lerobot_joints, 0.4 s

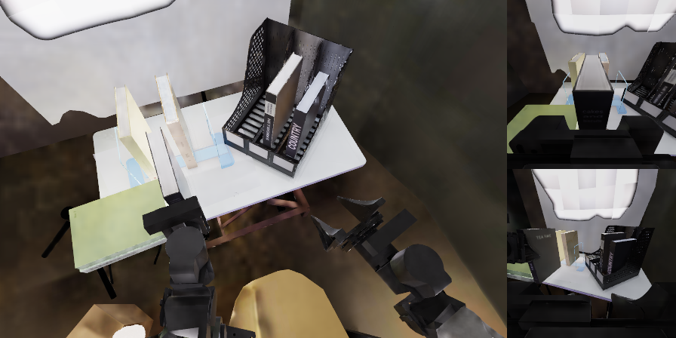R joints 42 79 32 42 -3 0, 304 40 165, 70 71 -8, 72 -70 0, 74. L joints 12 36 24 -4 -20 -5, 253 361 159, 81 53 -27, 54 -84 -1, 29. Camera 93 168 744, 44 8 -90, 19 -98 0
{"right_j1.pos": 42.5, "right_j2.pos": 79.0, "right_j3.pos": 32.4, "right_j4.pos": 41.9, "right_j5.pos": -3.4, "right_j6.pos": -0.5, "right_grip.pos": 100, "left_j1.pos": 12.1, "left_j2.pos": 36.2, "left_j3.pos": 23.6, "left_j4.pos": -4.1, "left_j5.pos": -20.3, "left_j6.pos": -5.1, "left_grip.pos": 39}

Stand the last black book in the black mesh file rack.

{"right_j1.pos": 42.5, "right_j2.pos": 79.0, "right_j3.pos": 32.4, "right_j4.pos": 41.9, "right_j5.pos": -3.4, "right_j6.pos": -0.5, "right_grip.pos": 100, "left_j1.pos": 3.3, "left_j2.pos": 41.8, "left_j3.pos": 50.3, "left_j4.pos": -20.9, "left_j5.pos": -22.3, "left_j6.pos": -5.5, "left_grip.pos": 0}
